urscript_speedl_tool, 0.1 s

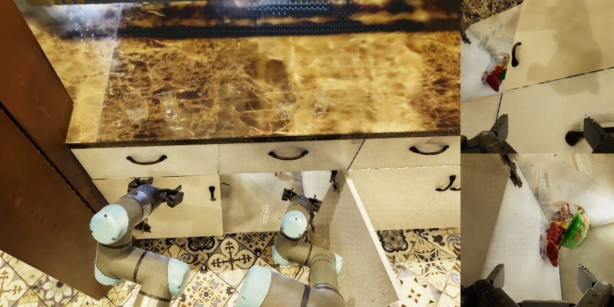R 282 1282 601, 28 67 69, -93 1 37, 87. L -197 949 476, 23 69 68, -95 0 32, 87. Camera 860, 0 85 52, 100 1 0

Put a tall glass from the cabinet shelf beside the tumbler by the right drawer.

speedl(in_tool([0.033, 0.007, 0.048, 0.04, -0.03, 0.04]), a=5) # right
rq_move(1) # right
speedl(in_tool([0.048, -0.021, 0.028, 0.06, 0.03, 0.04]), a=5) # left
rq_move(0) # left
